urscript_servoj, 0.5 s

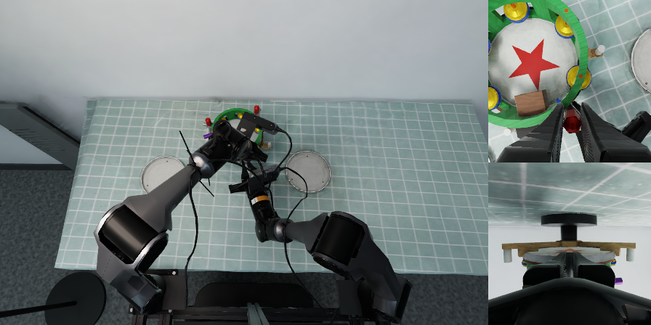R joints 61 128 -56 50 -62 -17, 360 51 67, 92 31 -24, -31 95 1, 8. L joints -36 105 -83 3 49 -12, 374 52 142, 35 -15 -93, -43 -90 -2, 16. Camera 36 50 851, 39 1 -92, 2 -100 0
servoj([1.0564, 2.2328, -0.9715, 0.8709, -1.0776, -0.3007]) # right
rq_move(233) # right
servoj([-0.6355, 1.8333, -1.4479, 0.0499, 0.8616, -0.2036]) # left
rq_move(214) # left

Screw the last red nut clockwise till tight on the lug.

servoj([1.0549, 2.2283, -0.9676, 0.8711, -1.0815, -0.3037]) # right
rq_move(255) # right
servoj([-0.5423, 1.8355, -1.4460, -0.2113, 0.8642, 0.4155]) # left
rq_move(247) # left
